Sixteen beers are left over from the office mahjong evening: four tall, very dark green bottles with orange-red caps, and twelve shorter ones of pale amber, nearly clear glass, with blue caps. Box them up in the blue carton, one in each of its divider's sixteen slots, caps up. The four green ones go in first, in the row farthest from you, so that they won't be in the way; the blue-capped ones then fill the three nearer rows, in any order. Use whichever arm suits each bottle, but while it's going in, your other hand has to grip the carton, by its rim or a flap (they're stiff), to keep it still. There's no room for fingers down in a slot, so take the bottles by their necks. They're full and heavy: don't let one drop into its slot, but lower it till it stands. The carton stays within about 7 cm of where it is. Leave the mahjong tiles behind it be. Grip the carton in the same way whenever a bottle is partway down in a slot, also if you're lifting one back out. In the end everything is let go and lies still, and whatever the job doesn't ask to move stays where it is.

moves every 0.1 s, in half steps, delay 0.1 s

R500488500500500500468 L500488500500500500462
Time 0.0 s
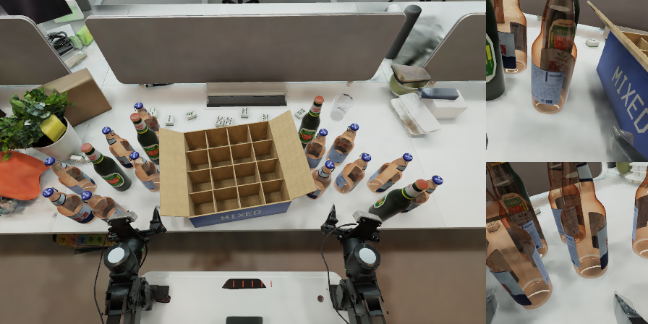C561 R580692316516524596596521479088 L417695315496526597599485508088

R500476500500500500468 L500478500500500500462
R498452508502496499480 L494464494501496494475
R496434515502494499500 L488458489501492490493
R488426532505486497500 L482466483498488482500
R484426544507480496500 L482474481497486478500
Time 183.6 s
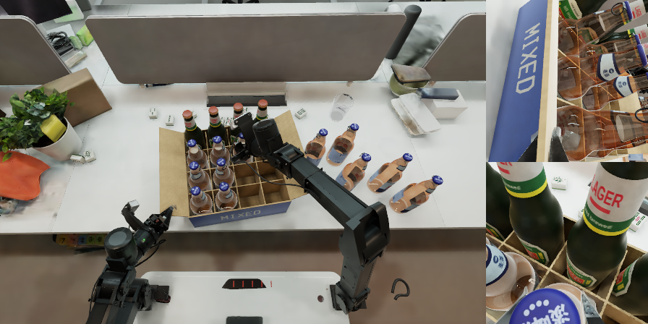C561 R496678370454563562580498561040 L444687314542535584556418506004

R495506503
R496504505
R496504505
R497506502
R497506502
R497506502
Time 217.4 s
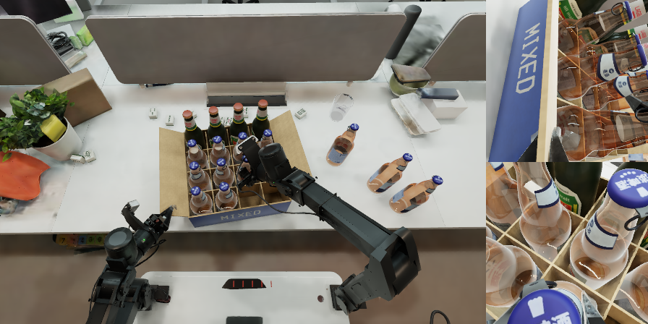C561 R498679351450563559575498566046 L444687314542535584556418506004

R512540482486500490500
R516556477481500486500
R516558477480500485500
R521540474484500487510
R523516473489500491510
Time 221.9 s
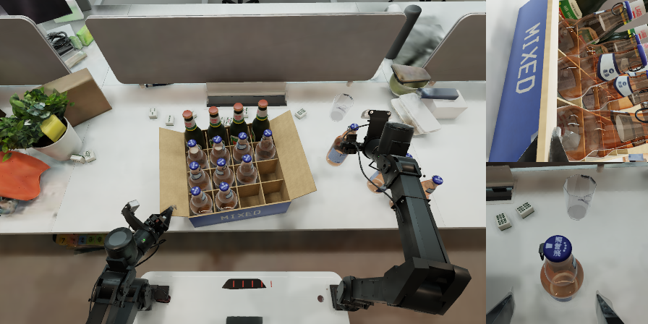C561 R591667367506563577600498494061 L444688314542535584556418506004

R498512494494500502500
R497512495494500502500
R498510497
R499506498
hold
hold
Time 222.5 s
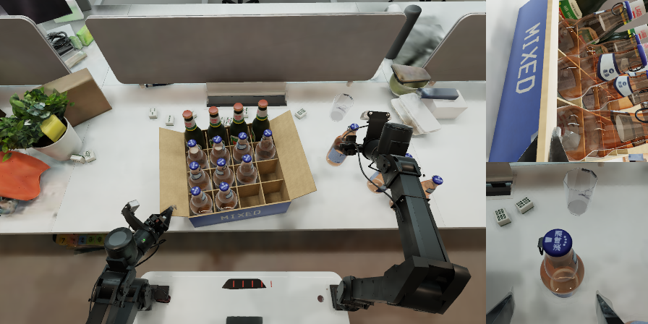C561 R591668366506565576600499494061 L444688314542535584556418506004

hold
R500506507
R502512513
R503524529
R503528544
R503534551
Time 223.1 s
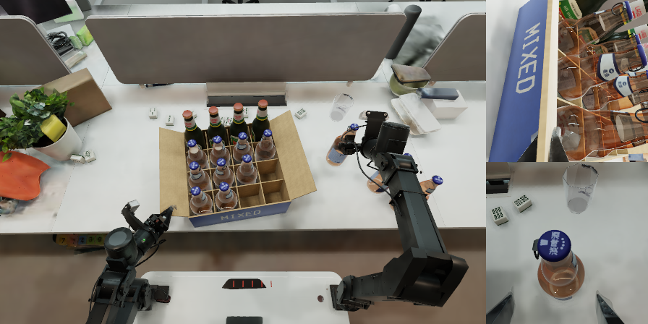C561 R591672369505566575600499494061 L444688314542535584556418506004

R503532551
R505530550
R503528548
R503518537503500498495
R502510525503500498495
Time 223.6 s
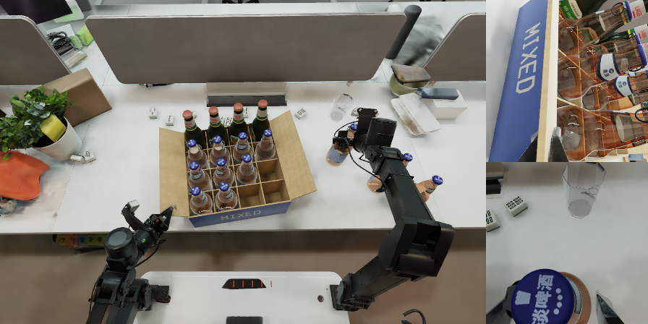C561 R591682380505567574600499494060 L444688314542535584556418506004

R502500513503502498460
R503496508503502498460
R502496503503502498460
R502496503503500498460
R503494505503500498460
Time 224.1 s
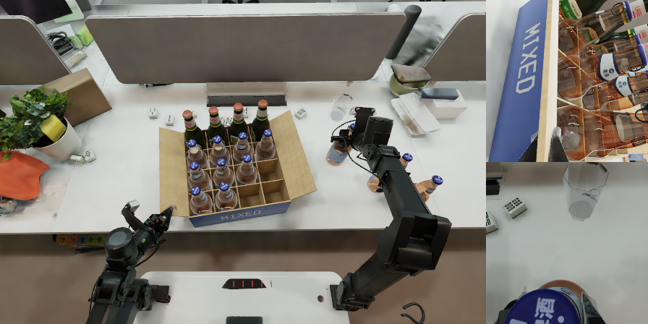C561 R591683382505567574600499494041 L444688314542535584556418506004

R503494505503500498460
R504454509515500497490
R504412514524500496490
R496384508522500497490
R488358501519498497490
R473330496522494497490
R476358504525494498490
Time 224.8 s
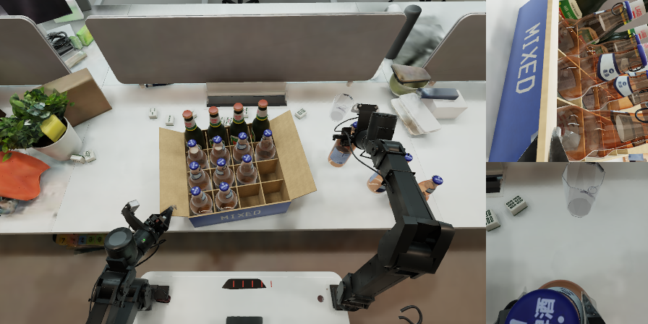C561 R591675379506569572600498494041 L444688314542535584556418506004

R465366495522492500490
R456370481514490500490
R447356468514490500490
R438342465519488499490
R435340464520488501490
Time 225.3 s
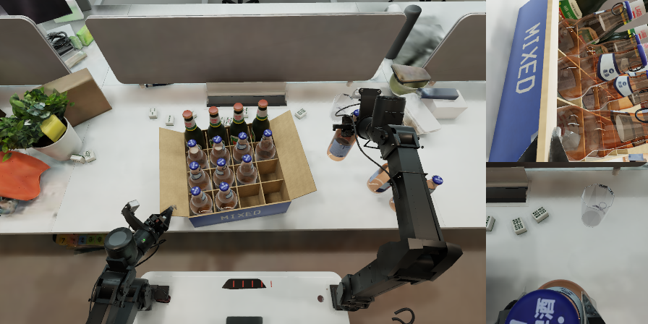C561 R582655374501570572600498500041 L444688314542535584556418506004

R433354461518488502490
R431370455516486502490
R434394460514486500490
R438412469514488503490
R441430480514488503490
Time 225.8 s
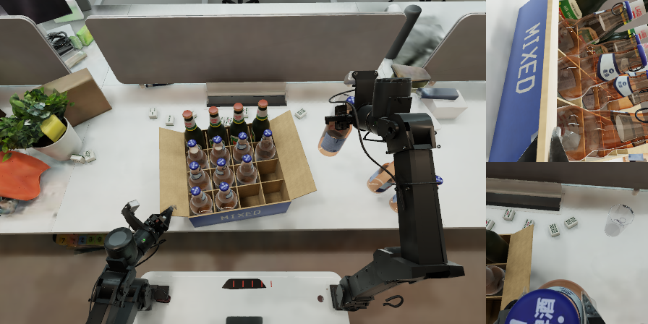C561 R566633364493568573599498511041 L444688314542535584556418506004

R439438481514486503490
R433446482516484502490
R428452483517484503490
R427462489518484505490
R428468490518484505490
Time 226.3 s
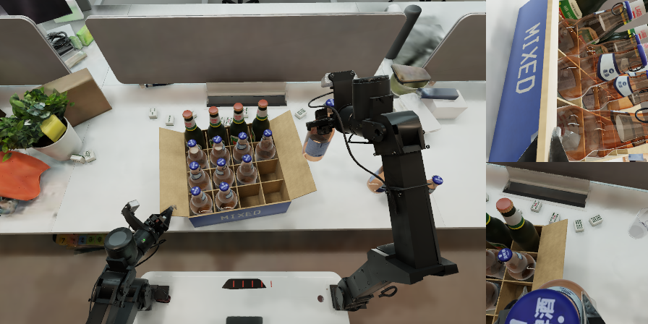C561 R550631359485571569597498524041 L444688314542535584556418506004

R431474494518484505490
R433474497522486507490
R434478499523486509490
R433480501523488509490
R436484505521488510490
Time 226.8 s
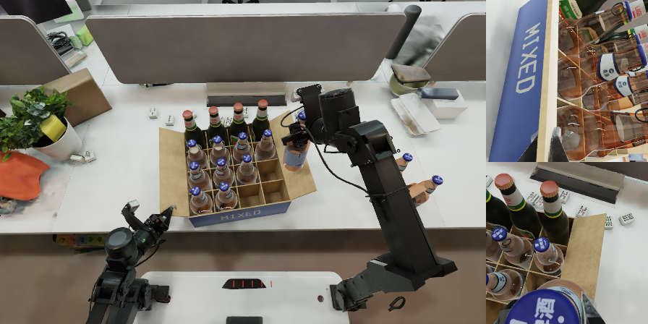C561 R534639355476572565593498536041 L444688314542535584556418506004

R442486507521490510490
R462470508521494510490
R472468509522496512490
R476468511522496512490
R475472512521496510490
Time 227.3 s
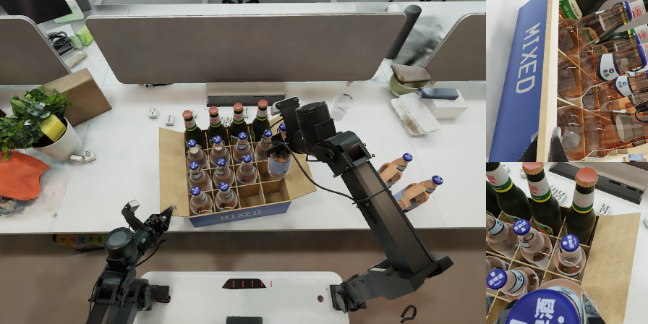C561 R524647353471573562590498543041 L444688314542535584556418506004

R476468511521496510490
R479456509522496512490
R486452512522498512490
R489450512522498512490
R489454512521498513490
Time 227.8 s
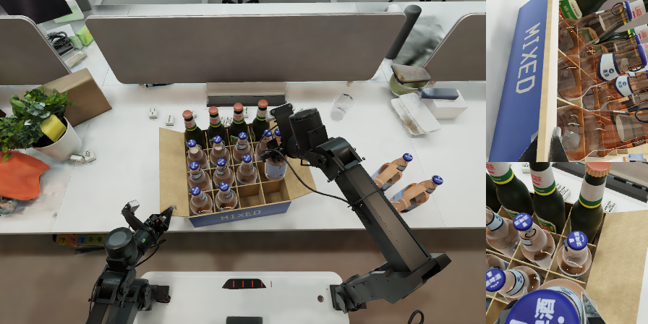C561 R522652353471573562589498545041 L444688314542535584556418506004

R489458512519498511490
R488462511518498509490
R491462511518500509490
R494460509517500508490
R493448512518500509490
